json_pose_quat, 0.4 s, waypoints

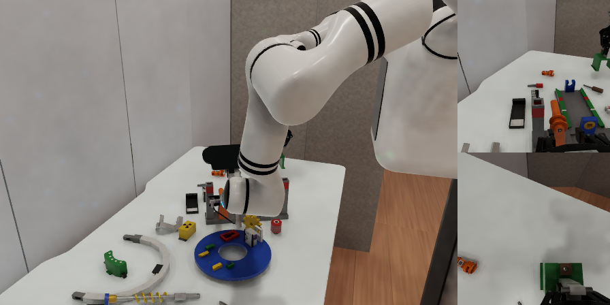R 339 -298 104, 12 -24 -97, -91 -41 -1, 16. L 387 40 85, 41 -76 -50, -88 -47 1, 35. Camera 117 763 515, 32 -88 -37, -94 -34 0
{"right": {"position": [0.339, -0.298, 0.104], "rotation": [0.068, 0.833, -0.537, 0.113], "gripper": 0.016}, "left": {"position": [0.387, 0.040, 0.085], "rotation": [0.259, 0.745, -0.443, 0.427], "gripper": 0.035}}

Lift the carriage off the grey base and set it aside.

{"right": {"position": [0.328, -0.306, 0.091], "gripper": 0.000}, "left": {"position": [0.388, 0.041, 0.085], "rotation": [0.256, 0.747, -0.441, 0.426], "gripper": 0.033}}
